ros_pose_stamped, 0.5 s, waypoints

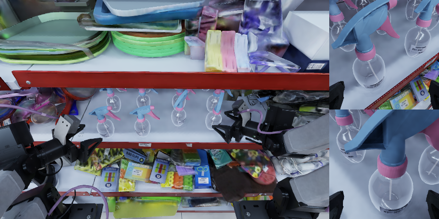R 302 -216 82, 65 68 -35, 72 -69 -1, 90. L 222 261 117, 73 -56 -38, -61 -79 1, 89. Camera -75 17 558, 68 -2 -74, -2 -100 1
right_pose: {position: {x: 0.3018, y: -0.2159, z: 0.0815}, orientation: {x: -0.757, y: -0.320, z: -0.523, w: 0.225}}
right_gripper: {position: 0.0896}
left_pose: {position: {x: 0.2220, y: 0.2607, z: 0.1171}, orientation: {x: 0.789, y: -0.265, z: 0.525, w: 0.181}}
left_gripper: {position: 0.0888}

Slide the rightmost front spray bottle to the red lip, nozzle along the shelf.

right_pose: {position: {x: 0.3239, y: -0.2053, z: 0.0705}, orientation: {x: -0.760, y: -0.307, z: -0.531, w: 0.214}}
left_gripper: {position: 0.0896}
